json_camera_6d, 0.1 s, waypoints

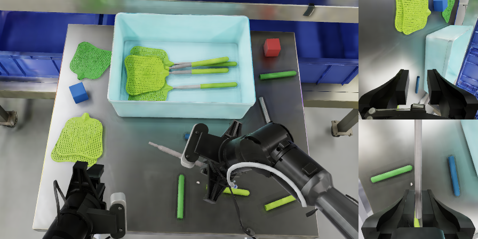R 56 94 774, -32 24 92, 35 -87 35, 8. L -157 113 740, 14 -43 89, 3 -90 -44, 27. Camera 842, 3 -41 -91
{"right": {"position": [0.056, 0.094, 0.774], "rotation": [-0.879, -0.434, -0.200, 0.350, -0.870, 0.347], "gripper": 0.008}, "left": {"position": [-0.157, 0.113, 0.740], "rotation": [-0.990, -0.093, 0.111, 0.035, -0.897, -0.441], "gripper": 0.027}}

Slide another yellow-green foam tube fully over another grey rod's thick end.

{"right": {"position": [-0.002, 0.085, 0.765], "rotation": [-0.891, -0.359, -0.278, 0.260, -0.905, 0.337], "gripper": 0.000}, "left": {"position": [-0.146, 0.092, 0.727], "rotation": [-0.970, -0.241, 0.005, 0.193, -0.788, -0.585], "gripper": 0.027}}
